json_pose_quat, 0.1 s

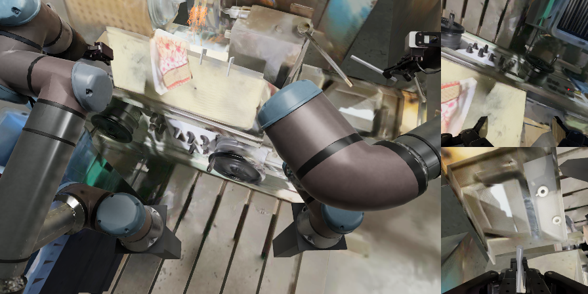R 359 -461 401, 34 33 -88, -79 62 -7, 9. L 371 377 448, 46 3 -89, -4 100 1, 87. Camera -180 31 998, 46 0 -89, -2 -100 -1
{"right": {"position": [0.359, -0.461, 0.401], "rotation": [0.231, -0.432, 0.869, 0.076], "gripper": 0.009}, "left": {"position": [0.371, 0.377, 0.448], "rotation": [0.237, -0.017, 0.971, 0.010], "gripper": 0.087}}

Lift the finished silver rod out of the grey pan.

{"right": {"position": [0.353, -0.378, 0.463], "rotation": [0.258, -0.481, 0.835, 0.060], "gripper": 0.000}}
